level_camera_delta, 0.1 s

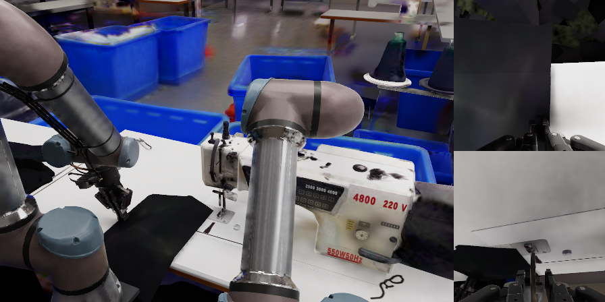R 35 631 989, -54 57 -63, 76 -1 -65, 27. L -308 690 900, 26 96 -13, -87 29 40, 9. Camera 713, 0 47 88, 100 0 0

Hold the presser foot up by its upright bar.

R474538472488497511499 L500500500500500500491
